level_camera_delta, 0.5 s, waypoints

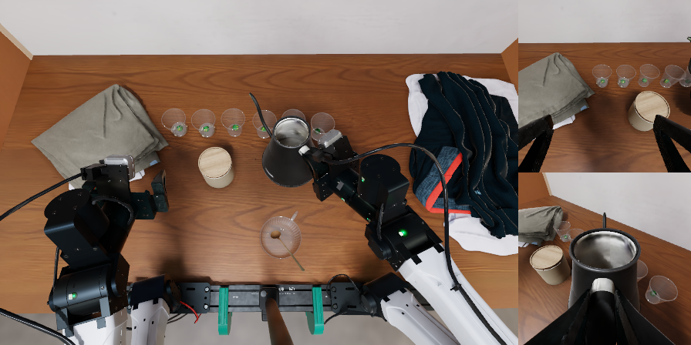R 113 558 236, -53 42 74, 81 -1 59, 23. L -239 538 184, 1 50 87, 100 0 -2, 95. Camera 786, 0 94 33, 100 0 0

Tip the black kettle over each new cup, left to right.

R455490511482493486477 L500500500500499501501
